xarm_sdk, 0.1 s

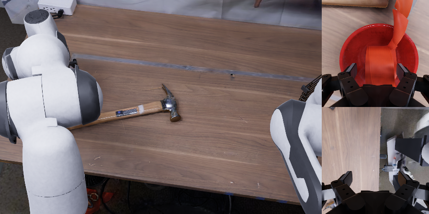R 327 -253 315, -1 2 -100, -100 0 1, 85. L 597 480 81, 1 0 -100, -37 93 0, 72. Camera -139 32 1241, 50 7 -86, 13 -99 0
right.set_servo_cartesian([326.7, -253.3, 315.2, 179.5, 1.4, -90.3])
right.set_gripper_position(849)
left.set_servo_cartesian([596.6, 480.0, 81.0, -179.7, 0.3, -158.0])
left.set_gripper_position(723)

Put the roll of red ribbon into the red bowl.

left.set_servo_cartesian([594.0, 480.0, 123.0, -179.9, 0.1, -158.1])
left.set_gripper_position(722)
